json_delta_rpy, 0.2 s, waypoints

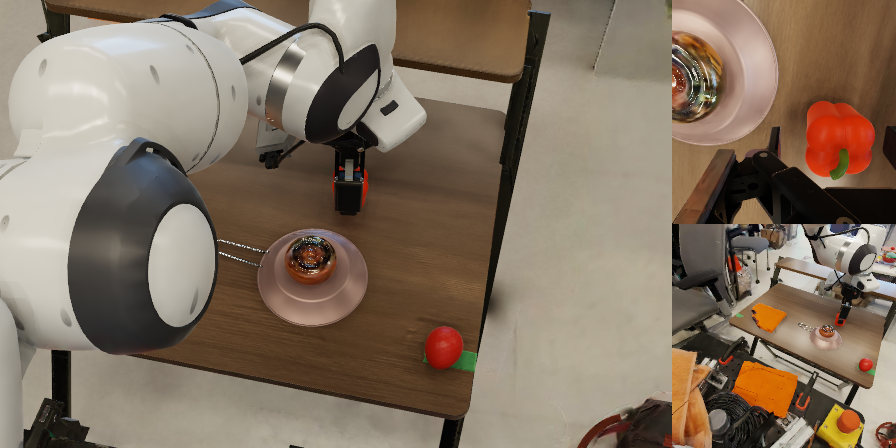R 717 -88 41, -3 0 -100, 98 19 -3, 76. Camera 98 -214 987, 51 12 -85, 22 -97 0

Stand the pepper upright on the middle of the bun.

{"arm": {"position": {"x": 8.7, "y": -3.1, "z": -8.6}, "rotation": {"roll": 0.0, "pitch": -1.4, "yaw": -0.1}, "grip": 0.81}}
